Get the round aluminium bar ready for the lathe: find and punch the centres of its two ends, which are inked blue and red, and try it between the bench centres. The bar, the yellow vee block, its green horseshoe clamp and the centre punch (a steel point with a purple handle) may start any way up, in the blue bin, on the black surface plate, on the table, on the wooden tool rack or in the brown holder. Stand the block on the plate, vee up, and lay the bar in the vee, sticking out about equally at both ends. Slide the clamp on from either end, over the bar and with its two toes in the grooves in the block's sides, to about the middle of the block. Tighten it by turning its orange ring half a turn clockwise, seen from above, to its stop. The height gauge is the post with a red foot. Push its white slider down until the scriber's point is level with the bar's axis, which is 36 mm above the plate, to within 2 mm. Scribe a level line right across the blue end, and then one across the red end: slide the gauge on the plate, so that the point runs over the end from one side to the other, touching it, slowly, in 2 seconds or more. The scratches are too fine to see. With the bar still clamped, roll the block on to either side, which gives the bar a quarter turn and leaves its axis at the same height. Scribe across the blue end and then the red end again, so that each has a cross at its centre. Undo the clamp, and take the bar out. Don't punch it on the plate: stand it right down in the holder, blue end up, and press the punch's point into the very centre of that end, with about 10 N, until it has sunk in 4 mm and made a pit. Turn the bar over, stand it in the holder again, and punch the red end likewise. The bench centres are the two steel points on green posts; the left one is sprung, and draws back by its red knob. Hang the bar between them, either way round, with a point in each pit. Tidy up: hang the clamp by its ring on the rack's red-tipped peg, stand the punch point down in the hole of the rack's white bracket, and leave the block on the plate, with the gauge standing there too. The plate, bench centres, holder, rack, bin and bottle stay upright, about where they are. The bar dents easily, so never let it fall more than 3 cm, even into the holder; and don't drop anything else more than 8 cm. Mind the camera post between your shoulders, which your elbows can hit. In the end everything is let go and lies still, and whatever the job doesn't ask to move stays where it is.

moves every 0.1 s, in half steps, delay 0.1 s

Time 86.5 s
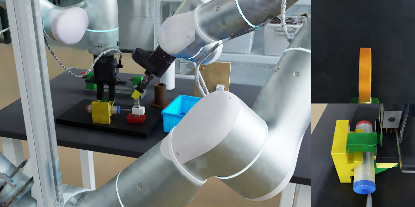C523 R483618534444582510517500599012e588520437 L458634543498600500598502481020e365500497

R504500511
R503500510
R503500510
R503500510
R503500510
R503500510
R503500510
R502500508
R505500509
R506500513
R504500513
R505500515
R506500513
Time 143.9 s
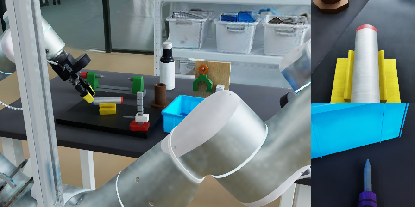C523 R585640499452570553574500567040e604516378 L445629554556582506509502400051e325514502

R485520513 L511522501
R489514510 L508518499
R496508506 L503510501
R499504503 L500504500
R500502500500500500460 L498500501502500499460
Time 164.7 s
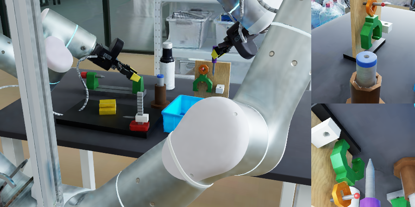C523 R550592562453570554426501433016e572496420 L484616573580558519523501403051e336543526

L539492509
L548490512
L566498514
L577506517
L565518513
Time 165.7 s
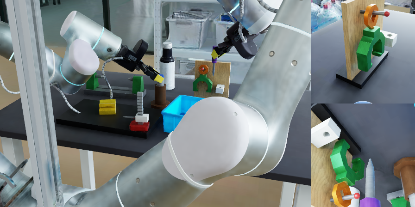C523 R550592562453570554426501433016e572496420 L505618577580557519522501403051e355547531

L508506504
L503504503
L499502503500500500460
L499500503500500500460
L499500503500500500463
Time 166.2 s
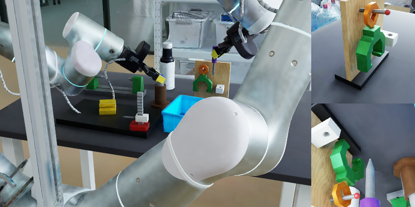C523 R550592562453570554426501433016e572496420 L506619577580557519522501403032e357548531

L499500503500500500475
L499500503500500500475
L499500503500500500475
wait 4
L500490500
L500480500
L500462500
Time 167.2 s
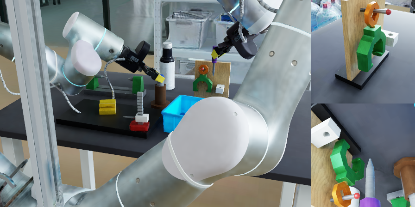C523 R550592562453570554426501433016e572496420 L506619578580558519522501403026e357547531

L502448499
L502432499
L502422499
L501416502
L501416502
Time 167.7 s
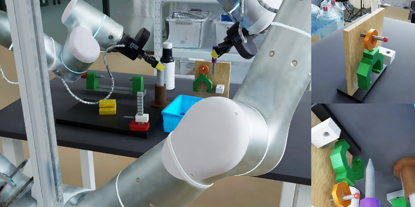C523 R550592562453570554426501433016e572496420 L506606578579558518522500403026e356538527

L488434495501500516490
L475452489499500536490
L461466490503502543490
L452480495505502542490
L449502491503500543490
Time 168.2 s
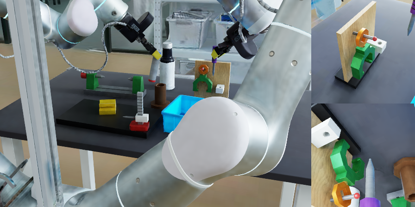C523 R550592562453570554426501433016e572496420 L501597573564576514520501402026e360516513

L451508491502500544490
L455508490502502544490
L459506490501502542490
L462512487499502542490
L466516486499502542490
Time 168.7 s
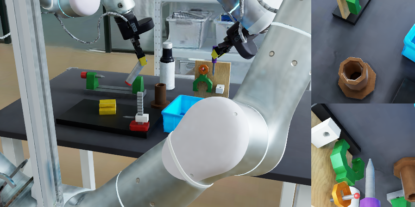C523 R550592562453570554426501433016e572496420 L488602568530595511517506402026e368503501

L468516487499504542490
L468516485497504541490
L468516485497502541490
L468518487497502541490
L470520486497504541490
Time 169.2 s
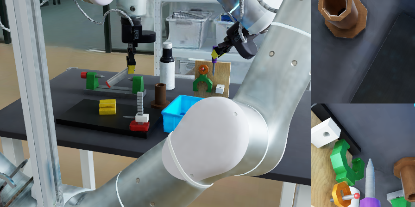C523 R550592562453570554426501433016e572496420 L477608562492600504513505401026e383501495

L470522485497504541490
L470522485495504544490
L470522485495504544490
L477520488495502535490
L479516488495502531490
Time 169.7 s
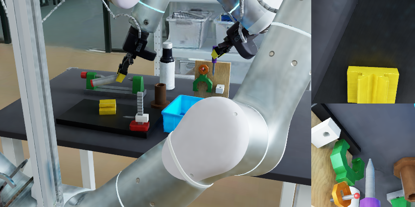C523 R550592562453570554426501433016e572496420 L466614557455589498508502400026e400506493

L484512495499502521490
L491508497501502516490
L495502497501502508490
hold
hold
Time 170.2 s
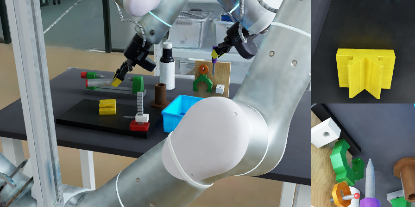C523 R550592562453570554426501433016e572496420 L463616555442582497507501400026e409511492

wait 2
L503508503
L505520503
L509538501
L510550499
L507536496
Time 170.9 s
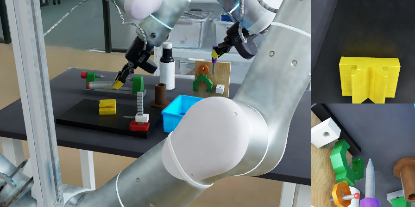C523 R550592562453570554426501433016e572496420 L464620556443582498507502400026e410512493

L505532496
L508532499
L506534498
L503530497
L503524497
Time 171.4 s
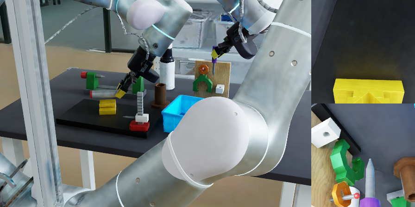C523 R550592562453570554426501433016e572496420 L466627556443582497507501400026e413516495

L501520497
L501518497
L501512497
L501512497
L501512497
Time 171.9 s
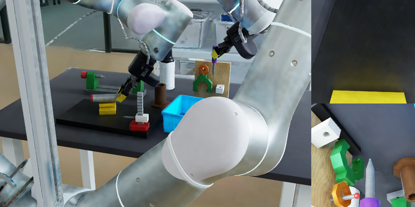C523 R550592562453570554426501433016e572496420 L466631556443582497507501400026e414518496

L499514498
L499514498
L499510496
L501506496
L501504496
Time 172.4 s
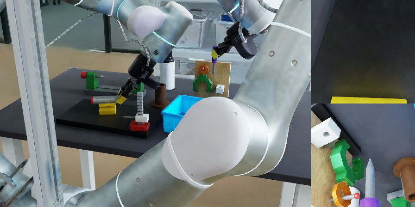C523 R550592562453570554426501433016e572496420 L466632556443582497507501400026e414518497

L501504497
L499504498
hold
hold
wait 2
L500500500500500500517
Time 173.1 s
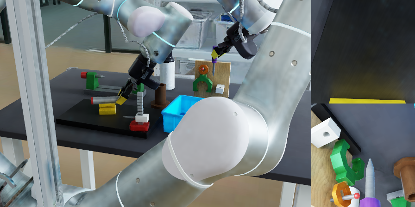C523 R550592562453570554426501433016e572496420 L466633556443582497507501400026e414518497

L500500500500500500517
L500500500500500500513
hold
hold
hold
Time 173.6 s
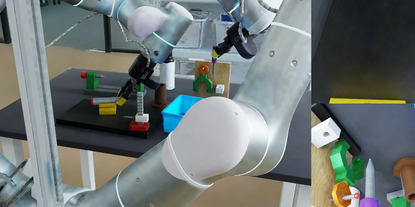C523 R550592562453570554426501433016e572496420 L466633556443582497507501400040e414519497

hold
L511486501
L519474500
L528466503
L530462503
L518458503503502482511
L504456501503500465511
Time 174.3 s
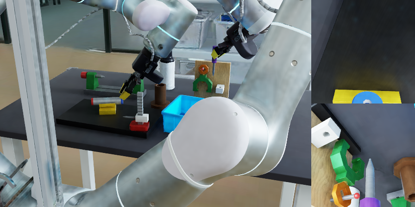C523 R550592562453570554426501433016e572496420 L471627556444583498506502400043e413517496

L467456496501498458506
L444464495501498458500
L428480486500498460500
L427490482498498461500
L429494481497500459500
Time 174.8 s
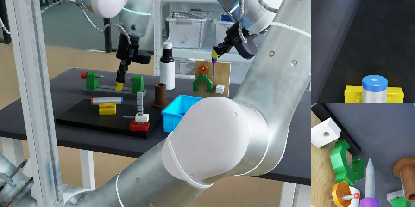C523 R550592562453570554426501433016e572496420 L465620557478597502506504400051e384502495

L428494486499498458500
L427496484500498460500
L429500481500498460500
L431500482497498459500
L431502482497498459500
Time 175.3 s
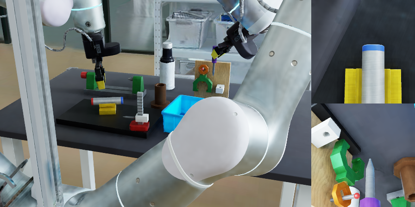C523 R550592562453570554426501433016e572496420 L452618556515599505506504400051e349499493

L432500486499496458500
L433502482497496459500
L441502481497496465500
L450502483496496470500
L468498485497498478500
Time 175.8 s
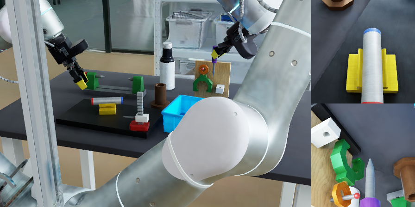C523 R550592562453570554426501433016e572496420 L438617555548587507507503400051e324504489

L475500487497498484500
L489496493499500492500
L496498495
hold
hold
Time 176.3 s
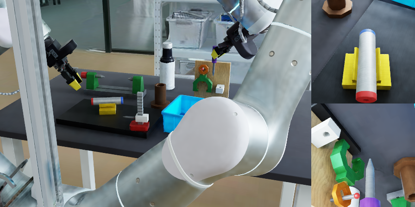C523 R550592562453570554426501433016e572496420 L434616553556582506508502400051e317506487

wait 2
L504508501
L511514501
L520528498
L527536498
L535548497
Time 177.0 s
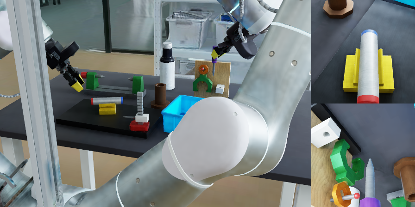C523 R550592562453570554426501433016e572496420 L437619554557582507509502400051e319507490

L542554499
L537552498
L530544496
L523534499
L519530500
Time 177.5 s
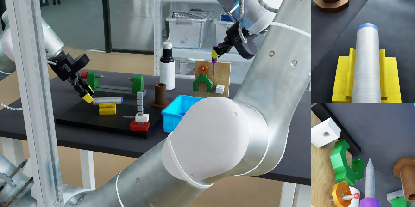C523 R550592562453570554426501433016e572496420 L444629554557582506508502400051e326513501

L515522499
L511518501
L507510502
L503504501
L501500502500500500460
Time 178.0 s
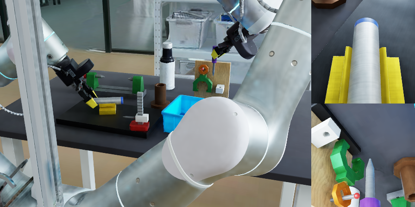C523 R550592562453570554426501433016e572496420 L447633554557582506508501400051e328515505

L501500502500500500460
L501500502500500500463
L501502502500500500475
L501500502500500500475
L500500500500500500475
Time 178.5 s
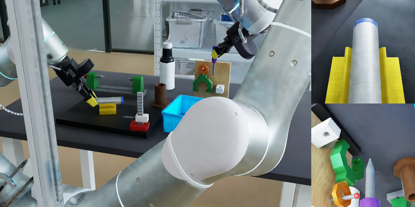C523 R550592562453570554426501433016e572496420 L447633554557582506508501400026e328515505

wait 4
L500482500
L500464500
L516440512528520501490
L532428521554540504490
L550430524561548506490
L557436528559546508490
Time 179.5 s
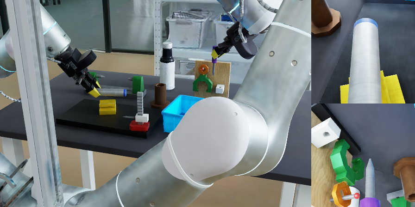C523 R550592562453570554426501433016e572496420 L451623555557581514488525404026e330511502

L563444532559544512490
L567450531560546516490
L567450533561546520490
L568452535559544521490
L571452536560542523490
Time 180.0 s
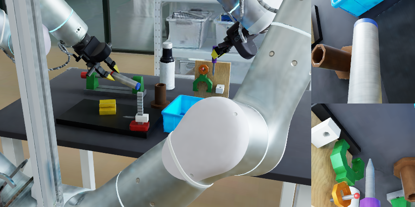C523 R550592562453570554426501433016e572496420 L466610562556576533447563443026e342507501

L571454536559542527490
L572454535559542531490
L575452537559540531490
L579454535559540533490
L578458534558538536490
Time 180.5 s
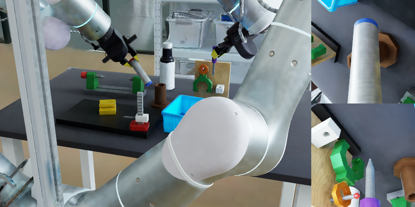C523 R550592562453570554426501433016e572496420 L483600569552569550419559503026e360501498

L580462533555536539490
L583464534555536541490
L581482530554534543490
L576500528553532546490
L549514514530518528490
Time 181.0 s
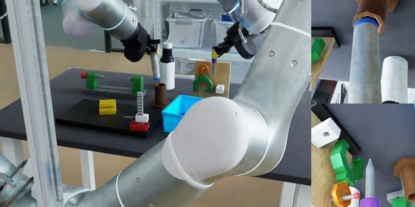C523 R550592562453570554426501433016e572496420 L500595578546559566414512550026e380499494

L522518503509504508490
L502516506
L497514505
L501506502
hold
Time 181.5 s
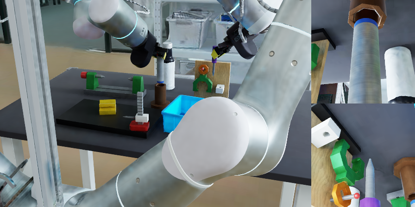C523 R550592562453570554426501433016e572496420 L505599579545557568416500555026e389501493

hold
hold
L498502501
L498506501
L498508501
L500510500
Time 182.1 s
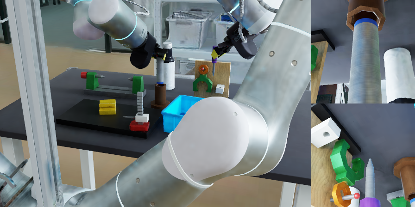C523 R550592562453570554426501433016e572496420 L505600579545557569416500555026e389501493

L500510500
L500510500
L500510500
L500510500
L500514500
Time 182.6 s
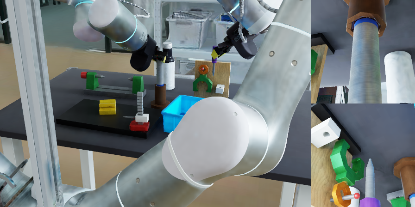C523 R550592562453570554426501433016e572496420 L505602579545557569416500555026e391502493

L500518500
L500520500
L500520500
L500520500
L500522500
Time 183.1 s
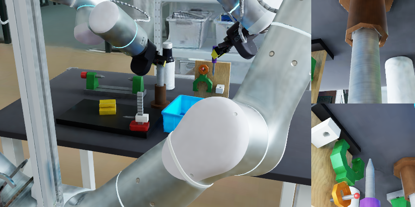C523 R550592562453570554426501433016e572496420 L505606579545557569416501555026e393503493

L500522500
L500522500
L500520500
L500520500
L500522500
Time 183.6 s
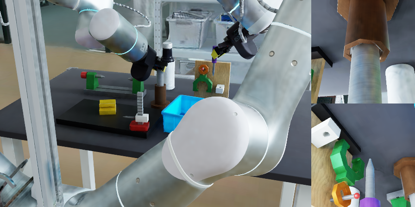C523 R550592562453570554426501433016e572496420 L505611579545557569416500555026e396505494

L500522500
L501522502
L501520502
L498520501
L498520501
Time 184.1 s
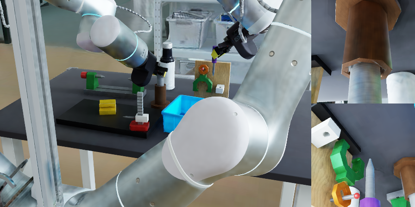C523 R550592562453570554426501433016e572496420 L505616579545557569416501555026e399506494

L500518500
L500514500
L500510500
L501506502
L501502502500500500517
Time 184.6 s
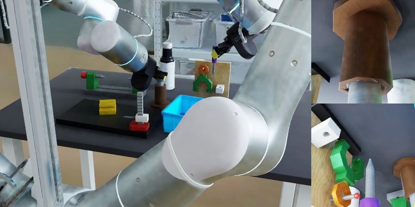C523 R550592562453570554426501433016e572496420 L505619579545557569416500555026e401507494

L500500500500500500517
L500500500500500500514
hold
hold
hold
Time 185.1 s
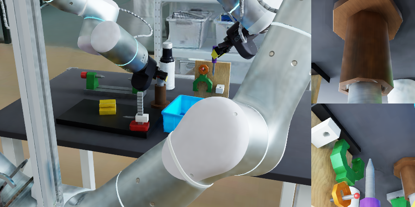C523 R550592562453570554426501433016e572495420 L505619579545557569416500555041e401507494

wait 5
L492492490
L484482478
R487498504 L480474471
R473496509 L480472471
R451492516 L455460491
R435490519 L428448511
